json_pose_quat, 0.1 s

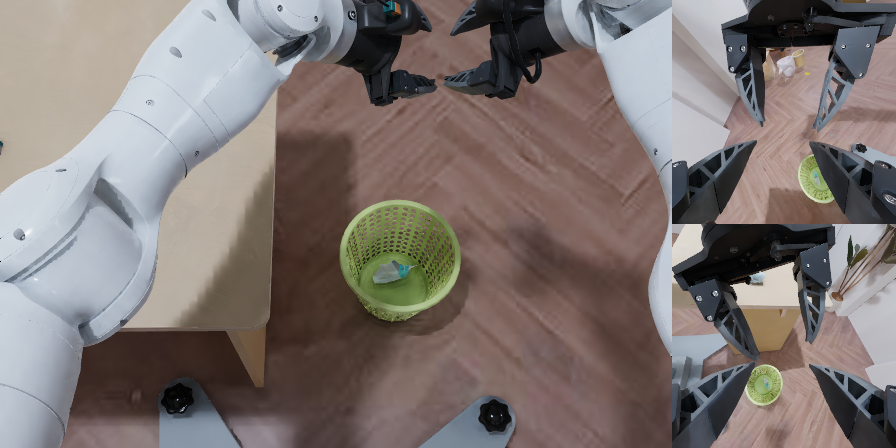R 628 -133 149, 25 61 -75, 97 -14 21, 69. L 626 -91 144, 31 -71 -63, -94 -11 -34, 69. Camera 82 -4 818, 42 2 -91, 4 -100 0
{"right": {"position": [0.628, -0.133, 0.149], "rotation": [0.146, -0.685, -0.639, -0.319], "gripper": 0.069}, "left": {"position": [0.626, -0.091, 0.144], "rotation": [0.150, 0.626, -0.652, 0.401], "gripper": 0.069}}

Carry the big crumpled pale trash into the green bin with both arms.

{"right": {"position": [0.625, -0.140, 0.172], "rotation": [0.146, -0.685, -0.639, -0.318], "gripper": 0.070}, "left": {"position": [0.623, -0.081, 0.165], "rotation": [0.151, 0.627, -0.651, 0.401], "gripper": 0.070}}
